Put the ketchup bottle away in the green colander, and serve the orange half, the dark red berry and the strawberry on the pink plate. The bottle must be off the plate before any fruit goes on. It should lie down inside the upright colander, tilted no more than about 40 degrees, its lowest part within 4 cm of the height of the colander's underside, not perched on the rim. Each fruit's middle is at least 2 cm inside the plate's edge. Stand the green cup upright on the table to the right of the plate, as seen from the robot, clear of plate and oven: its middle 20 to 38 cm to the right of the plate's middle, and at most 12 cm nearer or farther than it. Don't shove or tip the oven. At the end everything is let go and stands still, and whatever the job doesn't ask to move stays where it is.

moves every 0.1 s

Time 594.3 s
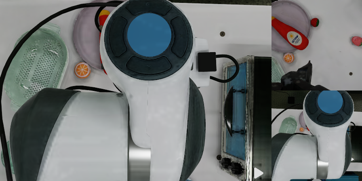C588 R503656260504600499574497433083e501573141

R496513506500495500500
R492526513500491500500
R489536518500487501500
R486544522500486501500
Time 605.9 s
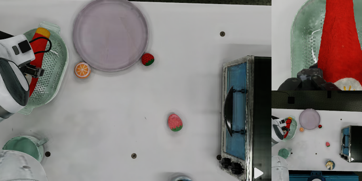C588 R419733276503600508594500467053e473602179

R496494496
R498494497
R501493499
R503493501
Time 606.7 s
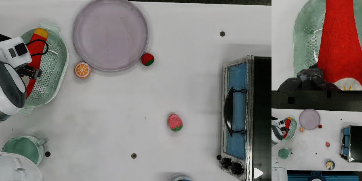C588 R418733276504599510594500466053e472602179

R502494498
R502495497
R502497497
R501499498
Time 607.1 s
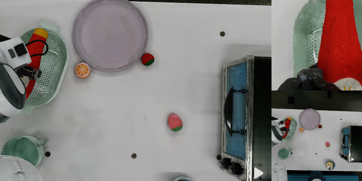C588 R419731276504599510594500466053e472600178

R501500499
hold
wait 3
R502509502
R504518503500499501490
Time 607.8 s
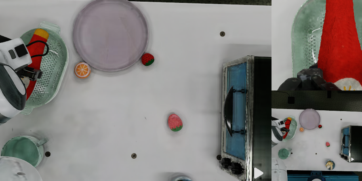C588 R419731275504599510594499466053e472600178

R503532503
R502545504500498501490
R500549504
R498553505
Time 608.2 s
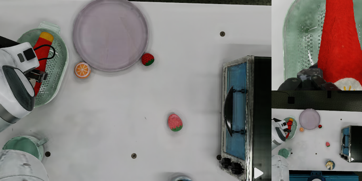C588 R421742274504599510594500466053e472604180

R497553505
R497542506
R496530508
R496518509
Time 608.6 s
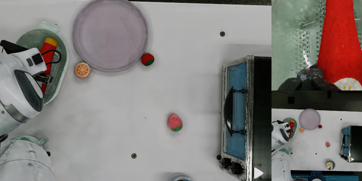C588 R421753273503599510594500467053e470609184

R495510510
R495507510
R495506510
R496507510
R496507509
R496507509500499500530
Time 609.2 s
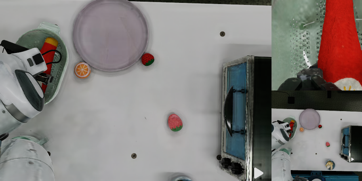C588 R421754274503599510594500467053e470610184

R496507509500499500530
R496507509500499500530
R496506508500499500525
R497505506500499500512
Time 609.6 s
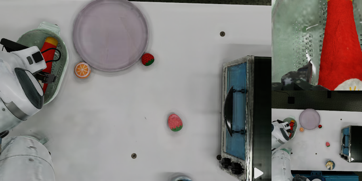C588 R420755276503599510594501467083e469612185

R499503502
hold
R501499498
R501498498
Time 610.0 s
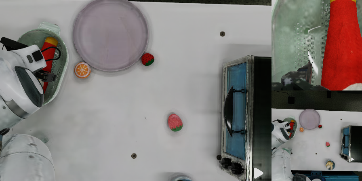C588 R420756276503599510594501467083e469613186

R501498497
R501498497
R501498498
R501477498
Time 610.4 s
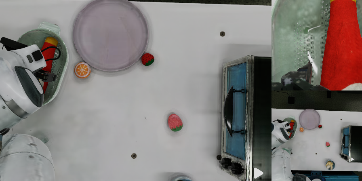C588 R420756276503599510595500468083e469612185

R501455498
R503439498498503501500
R505429496497507503500
R516440494495513506500
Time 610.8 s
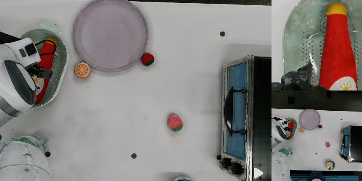C588 R421741278504599510594499466083e472606182

R525455492493519510500
R536476489492523512500
R542491488491525513500
R543501486491525513500
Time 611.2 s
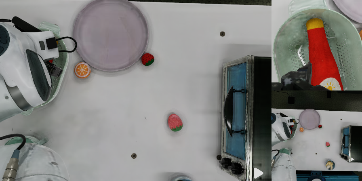C588 R431732280498600504587504451083e478600180

R542504486492525512500
R539506487492525512487
R536507488493525512487
R532509489493524512487
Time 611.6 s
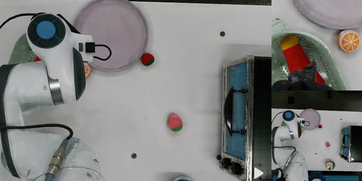C588 R447735278488599497572506430071e487599182

R527509490494522511500
R521509492496519510500
R510505493498514508500
R505505495499511507500
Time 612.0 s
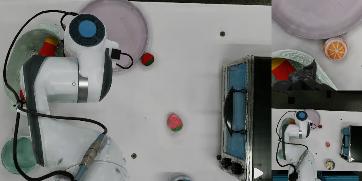C588 R456738277481598494560506420070e492599183

R502505496499510506500
R502506497499509506500
R503506497500509505500
R503507498500509505500
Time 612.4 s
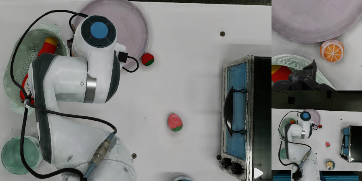C588 R458739277479597493556506417070e494599183

R502508499500508505500
R502508499500508505500
R502508500500508505500
R499506500500507505500
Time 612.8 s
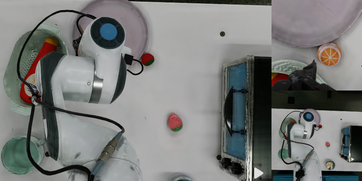C588 R461740276477597493551506414070e495599183

R497505500501506504500
R495504500501504504500
R493503500501504504500
R493503500501504504500
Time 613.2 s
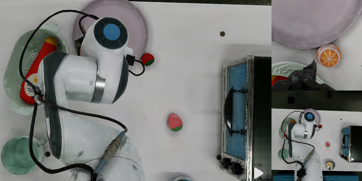C588 R462741276476597493551506414070e495599184

R494503501501504503500
R496503500501503502500
R498502500
hold
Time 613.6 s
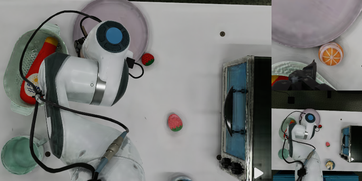C588 R460741276474596494547508412070e496599184

hold
hold
hold
R495513500500498500500
R490527501500497500500
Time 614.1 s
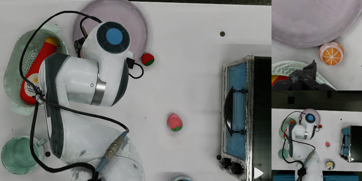C588 R460742276473596494548508413070e496600184

R486541502500496500500
R487539503500497500500
R488541504
R488540506
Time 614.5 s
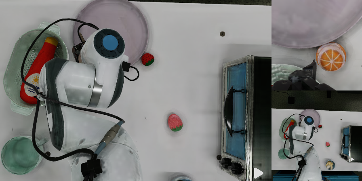C588 R457752274473596494550508414070e495605188

R489532508
R489526508
R491517509
R493510509
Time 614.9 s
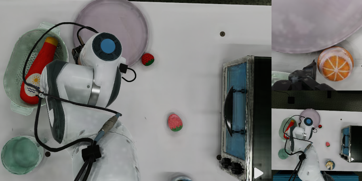C588 R455761274473596493550508414070e494610191

R495505508
R496503508
R496502507
R496503507
R496503506
R496503506
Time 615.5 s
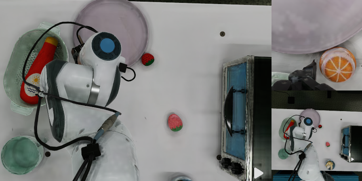C588 R454762275473596494550508414070e494611192

R497503505500499500460
R498503504500500499460
R501502502500500499460
R502501500500500499460
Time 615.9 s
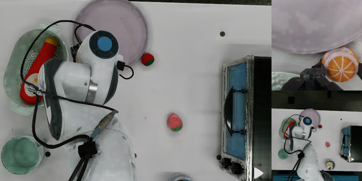C588 R453762276473596494551509414047e493612193

R502501499499500500460
R502500498499500500460
R502500498499500500460
R501500498
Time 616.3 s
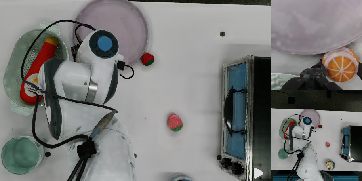C588 R453762277473596494550509414047e493612193

R501500498
R500500498
hold
R500491499
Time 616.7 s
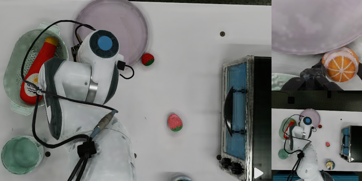C588 R454762276473596494551508414047e493612193

R500481499
R505468503500498499490
R511455506499496498490
R522455512499494497490
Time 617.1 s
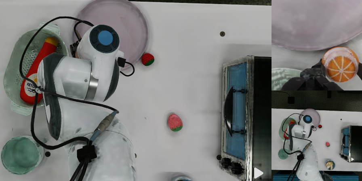C588 R454757278473596492552508415047e493610192

R532460517499492496490
R541474521500491495490
R546487524499490495490
R546496524499490495490
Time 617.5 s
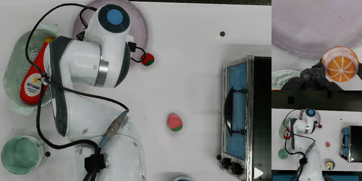C588 R462748282475596489557506418047e495609191

R545503527499491495490
R543509529499491495490
R531509523500493496490
R527514521500493496490
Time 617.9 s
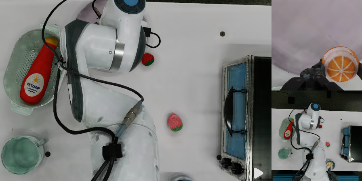C588 R474749289479597486564503423047e498616195

R524517518500493496490
R523518517500493496490
R519513514500495496490
R516513511500497497490
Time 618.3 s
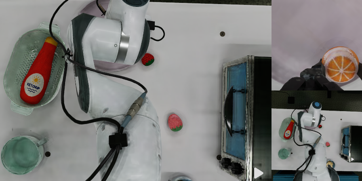C588 R477754292480597484567502426047e499622198

R513512508501497497490
R511512506501497497490
R511511505501497497490
R511510505501498497490
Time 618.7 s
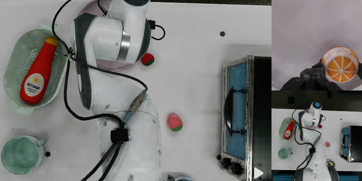C588 R478757293481597484568501427047e499626199

R511510506501498497490
R511510506501498497490
R511509506501498497490
R510506506501498497490
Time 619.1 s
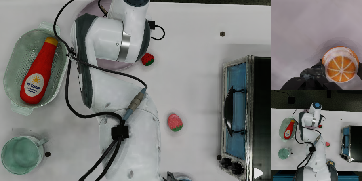C588 R478760293481597483568501427047e499628200

R510503506501498497490
R510500505501498497490
R510499504501498497490
R510499503501498497490
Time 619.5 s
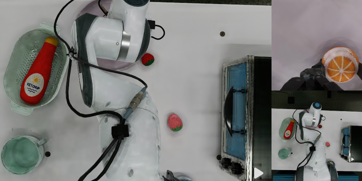C588 R479761293481597483569501428047e499629200

R510499503501499497490
R507499502
R504499502
hold
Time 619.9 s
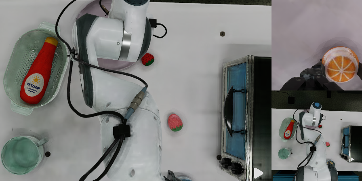C588 R481761294484597484570500429047e500629200

hold
R498499501
hold
hold
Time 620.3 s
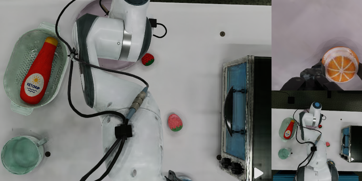C588 R481760294484597484570500429047e500629200

hold
hold
hold
hold
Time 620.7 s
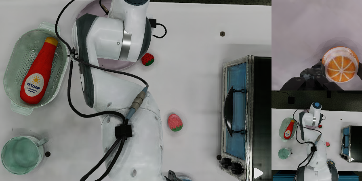C588 R481760294484597484569500428047e500629200

hold
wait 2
R500500499500499500524
R500500499500499500524
R500500499500499500524
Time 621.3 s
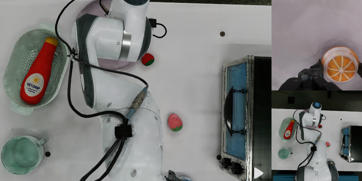C588 R481760294484597484569500428058e500629200

R500500499500500500519
R500500499500500500506
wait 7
R501480497501497500500
R503460495501494500500
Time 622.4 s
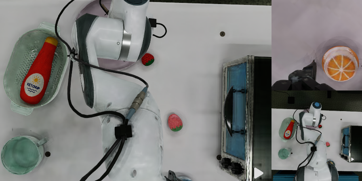C588 R481759295484598485570500428070e500628200

R511453485502488499513
R518453474502484499513
R526466460502481500513
R532479452502480500500
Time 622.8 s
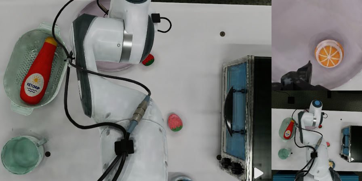C588 R484748293487598486577501436083e501618196

R533489452502481500500
R533495451502481500500
R532496453503480500500
R530496455504480500500
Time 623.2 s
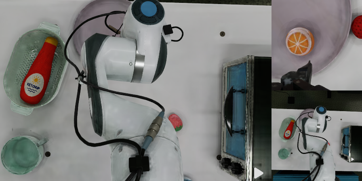C588 R496747280491599486589502454083e504607189

R531495456504480500500
R531494456504481500500
R531493457504481500500
R532493458504481500500
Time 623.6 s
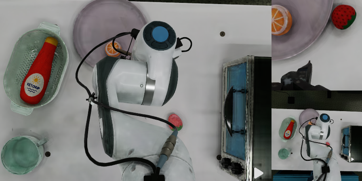C588 R505747268494599489596503471083e507599183

R533493458504481500500
R532493459504481499500
R532493459504481499500
R532493459504481499500
